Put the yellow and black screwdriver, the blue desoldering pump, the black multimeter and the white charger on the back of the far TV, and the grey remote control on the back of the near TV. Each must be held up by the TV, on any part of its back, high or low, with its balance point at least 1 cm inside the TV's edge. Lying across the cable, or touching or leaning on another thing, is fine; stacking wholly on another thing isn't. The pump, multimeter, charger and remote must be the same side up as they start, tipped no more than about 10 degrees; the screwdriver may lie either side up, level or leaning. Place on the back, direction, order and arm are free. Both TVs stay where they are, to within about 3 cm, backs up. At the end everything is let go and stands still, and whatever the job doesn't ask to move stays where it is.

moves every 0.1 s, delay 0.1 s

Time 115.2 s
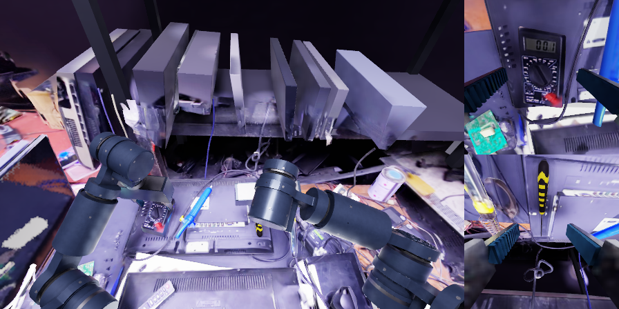C543 R521647354500591541400502496063e580602296 L439651355503598521599500486089e420617287 E500543

L516453466511497507500e534502481
L514462468509496503500e528500484
L506484485504498500500e512500492
L501498497
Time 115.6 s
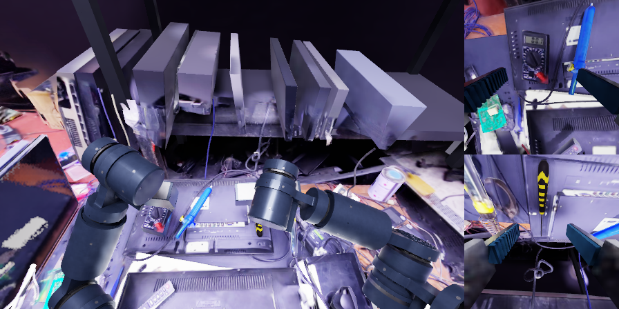C543 R521647354500591541400502496063e580602296 L445636344496594533599508491088e430617282 E500543

hold
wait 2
R504499502500502501500e501501499
R512496508501508502500e501505497
R524493514502516503500e500508495
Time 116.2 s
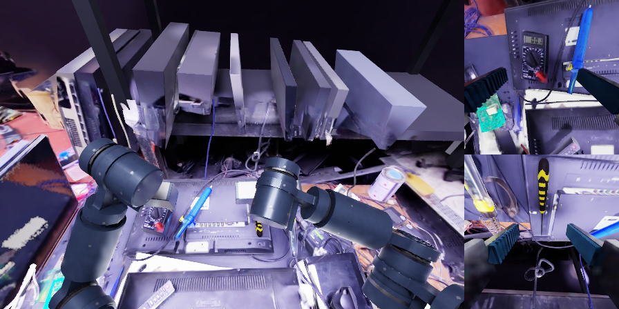C543 R523646355500591541400501499063e580603295 L445636344496594534599508491088e430617281 E500543

R537494517502523504500e501512493
R550497516501528504500e501515490
R561503511500532504500e501517488
R568509503499535503500e501518486
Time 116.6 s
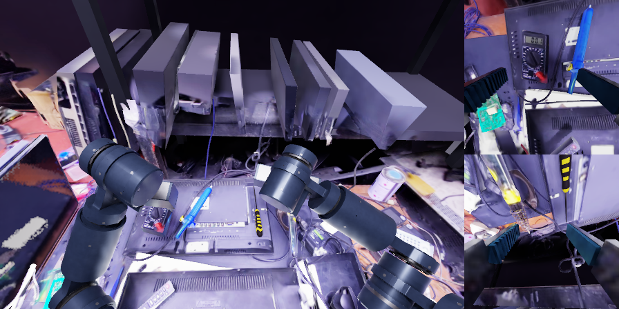C543 R541644362510590541406495535063e580608292 L445636344496594534599508491088e430617281 E500543

R570515493497536501500e500517486
R570519483496536500500e499517485
R561520477495532499500e500515486
R552520473495527498500e499513487
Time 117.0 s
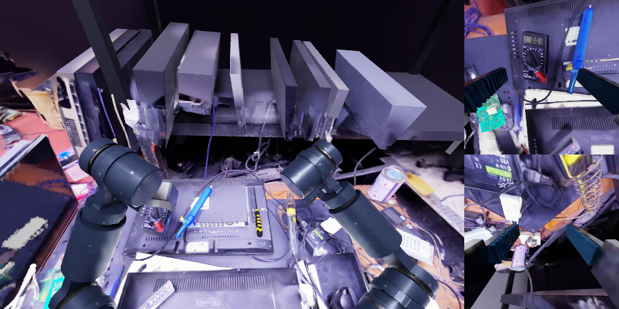C543 R571650357527592527438495578063e580615286 L445636344496594534599508491088e430617281 E500543

R539516476496521498500e499510489
R521509485497512499500e499505494
R508503494499504500500e500502498
hold
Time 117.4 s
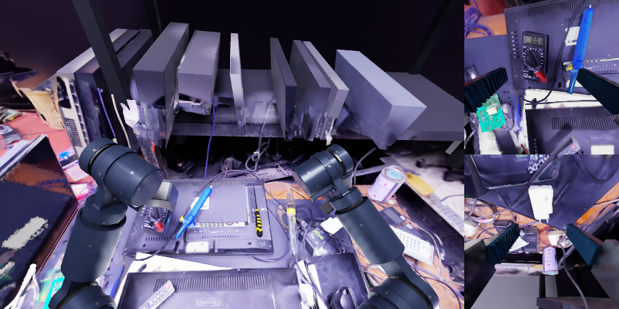C543 R585656349535593514460501592063e580619282 L445636344496594534599508491088e430617281 E500543

hold
hold
hold
R501506501500499500500
R502512502500497500500
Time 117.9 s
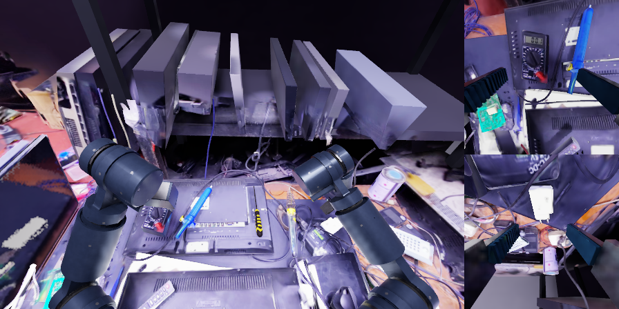C543 R585656349534593515460500592063e580619282 L445636344496594534599508491088e430617281 E500543

R503514502500497500500
R504514501499497500500
R503512501499497500500
R503512502500497500500
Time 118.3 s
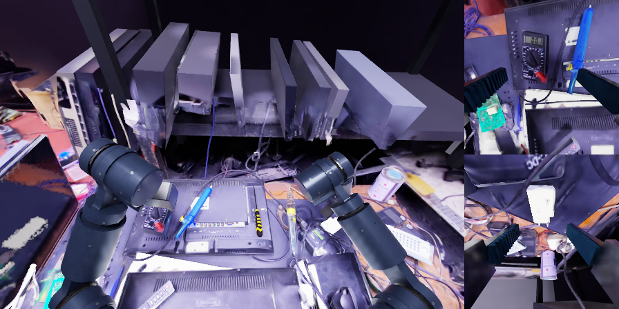C543 R586662350533593515456501590063e582621280 L445636344496594534599508491088e430617281 E500543

R503513503500497500500
R503514502500497500500
R503513502500497500500
R503512501500497500500e510504497
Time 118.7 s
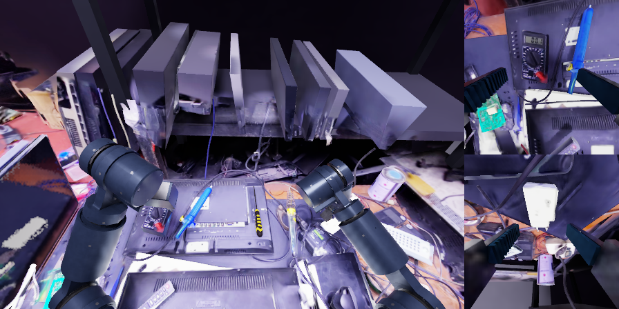C543 R587667351533593517452501588063e584623278 L445636344496594534599508491088e430617281 E500543

R502512501e509503498
R503514501
R502514501
R502513500
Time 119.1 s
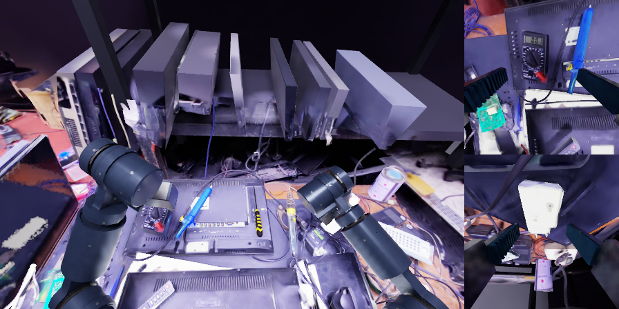C543 R588673351532593518450501587063e587625277 L445636344496594534599508491088e430617281 E500543

R501509500
R501507500
R501504500500500500491
R500501500500500500491
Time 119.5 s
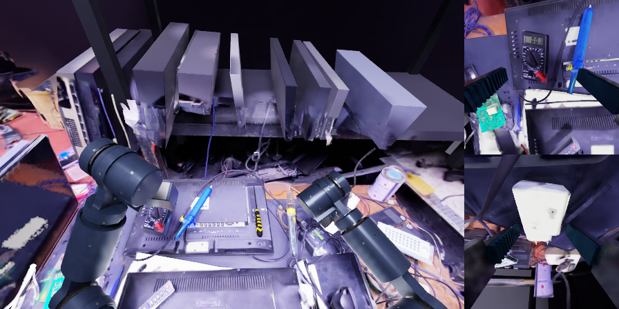C543 R588676352532593518450501587060e587625276 L445636344496594534599508491088e430617281 E500543

R500500500500500500483
R500500500500500500483
R500500500500500500483
R500500500500500500483
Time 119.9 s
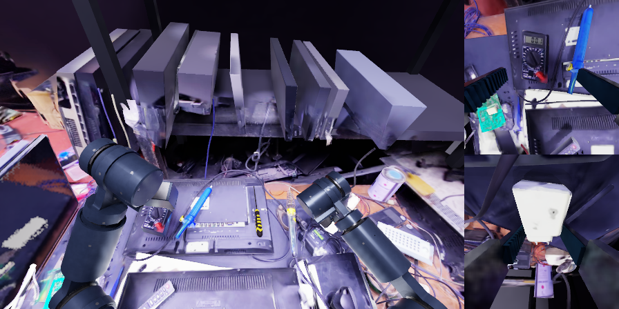C543 R588677352532593518450501587045e587626276 L445636344496594534599508491088e430617281 E500543

R500500500500500500491
R500499500500500500491
R500493500500500500491
R500488500
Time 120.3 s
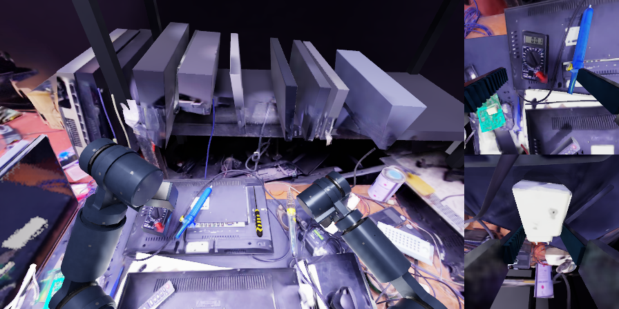C543 R588676351532593518450501587045e587625276 L445636344496594534599508491088e430617281 E500543

R500486501
R500486501
R500486500
R500489500
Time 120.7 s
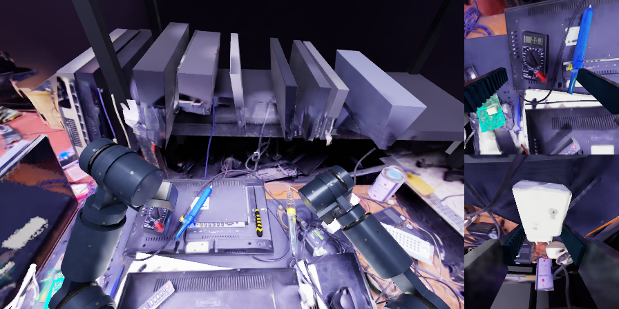C543 R589671351533593518450501587045e587624277 L445636344496594534599508491088e430617281 E500543

R500489500
R500487500
R500485500
R500486500
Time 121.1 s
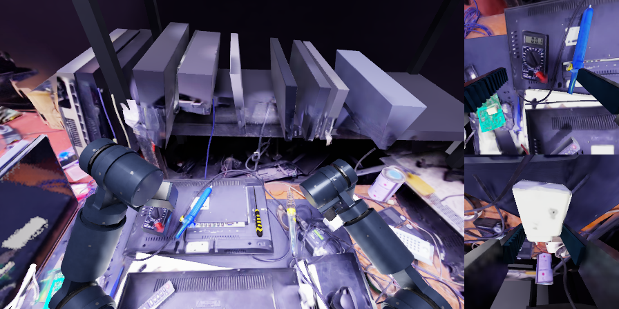C543 R589666351533593518450501587045e587623279 L445636344496594534599508491088e430617281 E500543

R500486501
R500489500
R498489498
R497488496
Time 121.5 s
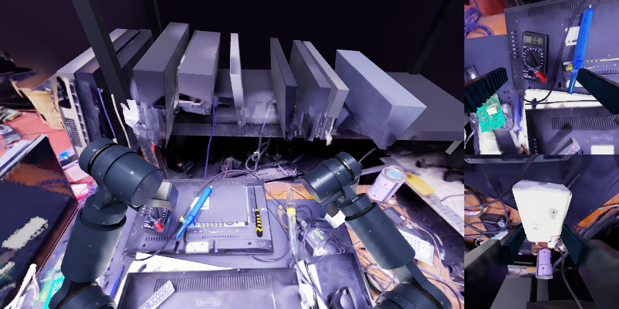C543 R589661351533593518450501587045e586621281 L445636344496594534599508491088e430617281 E500543

R496487496
R496487496
R496487496
R496487495
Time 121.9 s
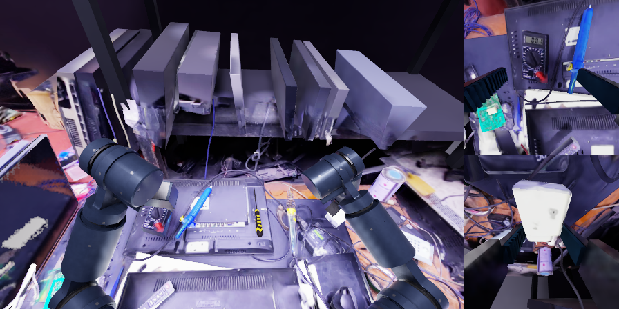C543 R587656349532593517450501587045e585620282 L445636344496594534599508491088e430617281 E500543

R496487495
R496487496
R496486496
R496486495
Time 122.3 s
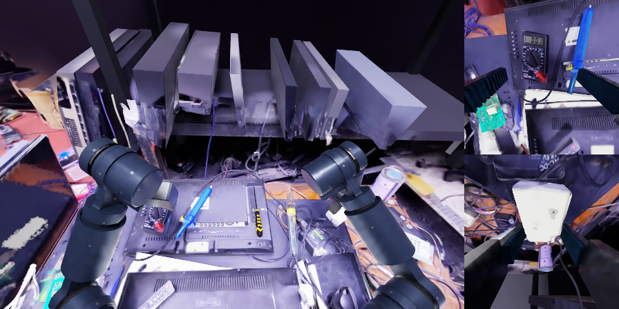C543 R586650347532593517450501587045e583619283 L445636344496594534599508491088e430617281 E500543

R496487496
R496487496
R498492497
R499498499
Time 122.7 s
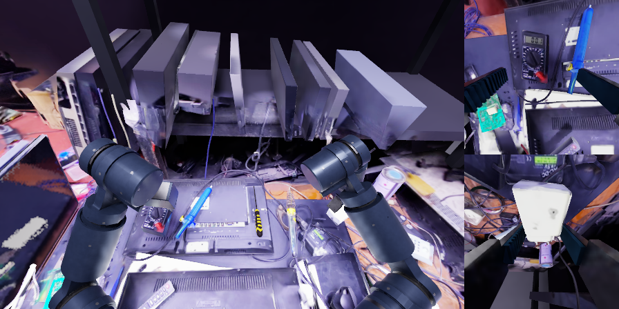C543 R584645345532593517450501587045e582617284 L445636344496594534599508491088e430617281 E500543

hold
hold
R495499504500497500490e499498501
R481499513500489500490e497495504
R462498524501479500490e495490508
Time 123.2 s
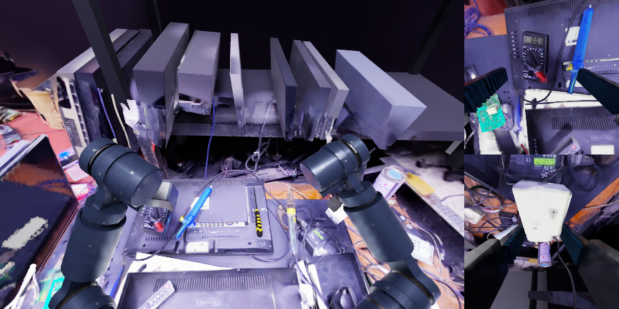C543 R582645347532593519447501585045e581616285 L445636344496594534599508491088e430617281 E500543

R443498530501470500490e493486510
R430499530501464500490e491482512
R419501526501460499490e490479513
R415504519500459499490e488476513
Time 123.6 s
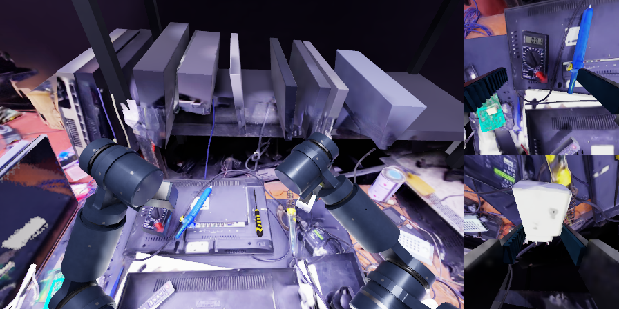C543 R556644359520592532414501550045e578610289 L445636344496594534599508491088e430617281 E500543

R415507511499460499490e487475513
R421509504499464500490e486474511
R431510500499468500490e487475509
R442510499499472500490e487476508
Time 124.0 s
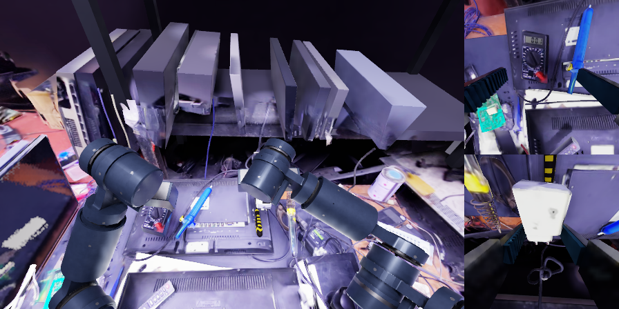C543 R521648364500593537400503494045e573600294 L445636344496594534599508491088e430617281 E500543

R455508499500478501490e489480506
R464505500500483501490e491483504
R475503501500488501490e493487503
R486501501501494501490e497493501
